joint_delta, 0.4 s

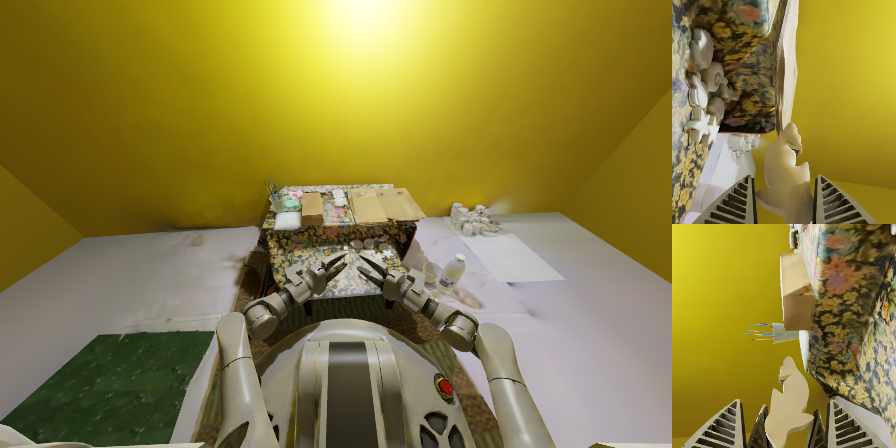R joints -65 -2 19 -93 82 -64 15, 491 -66 210, 70 71 -4, -6 1 -100, 61. L joints 58 -23 -31 -99 -62 77 -9, 509 1 205, 70 -71 -11, 15 0 99, 44. Base. Camera 42 24 756, 78 0 -63, 0 -100 -1

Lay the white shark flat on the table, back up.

R557530454553457548503491 L513530532509446469526489 B500500500
